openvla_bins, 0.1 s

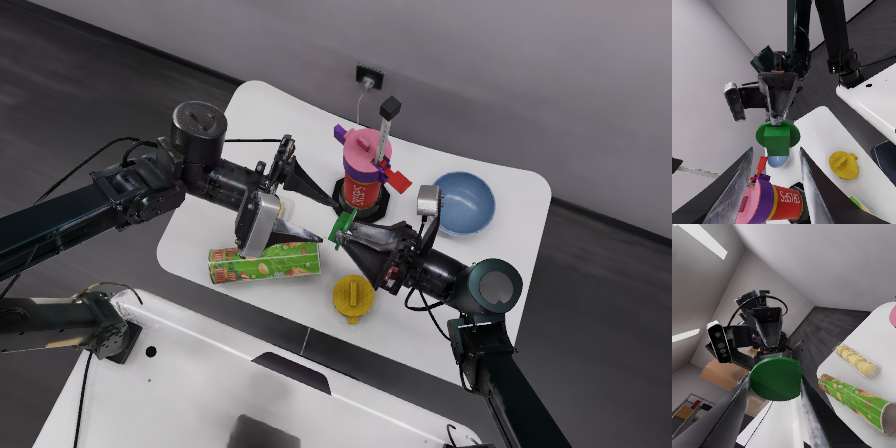R 17 12 612, -89 -44 7, 22 -30 93, 52. L -20 -5 609, 92 36 15, -39 85 36, 51. Camera 912, 0 -30 -95

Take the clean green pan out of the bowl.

128 128 128 128 128 128 109 130 129 128 128 128 128 144
